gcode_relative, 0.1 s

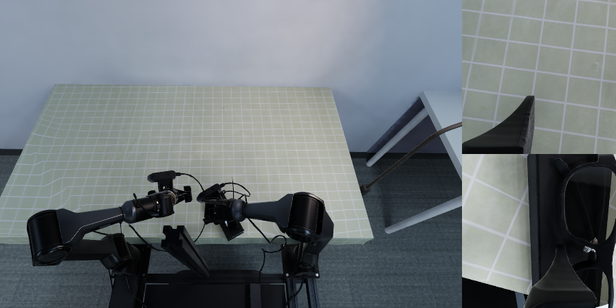R 146 -39 63, 25 -16 -96, 43 -87 25, 47. L 198 157 102, 46 9 -89, 16 -99 -2, 91. Camera -122 -40 957, 50 -2 -87, 0 -100 2

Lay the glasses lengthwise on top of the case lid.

T1 G91 G1 X0.0 Y-4.6 Z15.2 A1.8 B-0.2 C0.1 S55.0
T2 G91 G1 X0.0 Y0.0 Z0.0 A0.0 B0.0 C0.0 S92.2
